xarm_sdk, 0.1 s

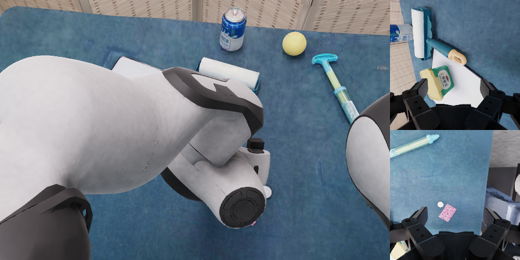R 331 -249 323, 2 1 -100, -100 1 -2, 85. L 489 -1 106, 69 17 -70, -71 4 -70, 79. Camera 89 1 876, 48 3 -88, 6 -100 0
right.set_servo_cartesian([331.3, -249.2, 323.0, -179.1, 0.8, -90.8])
right.set_gripper_position(850)
left.set_servo_cartesian([489.2, -1.4, 105.6, -135.1, 8.6, -84.9])
left.set_gripper_position(789)

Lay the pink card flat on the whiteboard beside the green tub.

left.set_servo_cartesian([466.8, -18.2, 97.2, -145.7, 9.1, -93.6])
left.set_gripper_position(771)
